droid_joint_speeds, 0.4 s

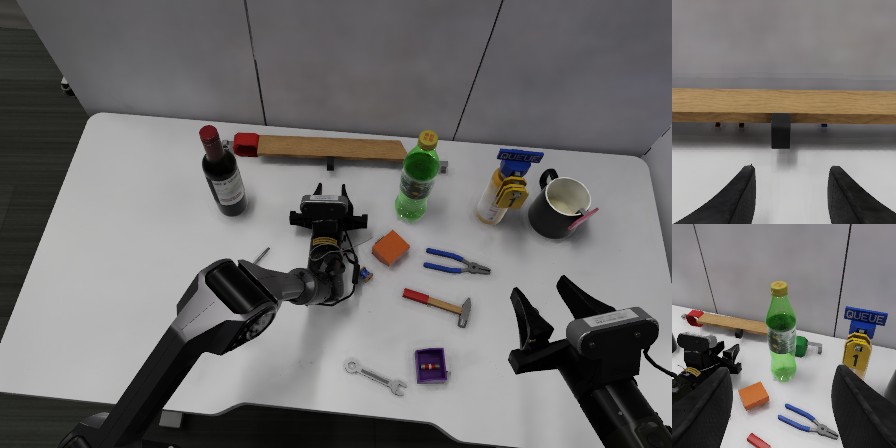R joints 21 37 -35 2 21 -3, 236 -220 347, 89 36 -28, 37 -93 -4, 52. L joints -40 147 -82 -49 -59 21, 526 65 40, 98 5 -20, 5 -100 2, 39. Camera -4 -7 938, 46 5 -89, 12 -99 0

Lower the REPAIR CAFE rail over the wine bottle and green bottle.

[0.00, 0.00, 0.00, 0.00, 0.00, 0.00, 0.48, 0.02, 0.02, -0.01, 0.03, 0.00, -0.02, 0.61]
